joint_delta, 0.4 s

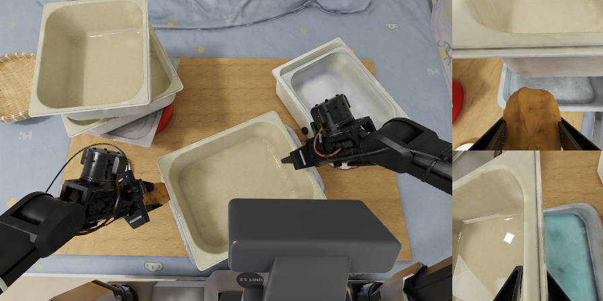R joints 32 98 -81 38 13 10, 317 -106 215, 5 48 -88, 38 -82 -42, 16. L joints -17 72 -48 32 -11 49, 230 226 208, 17 -35 -92, -91 -42 -1, 45. Camera 178 52 763, 29 0 -96, -1 -100 0

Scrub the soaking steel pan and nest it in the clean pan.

R388435554480509554484 L780569509452400569484
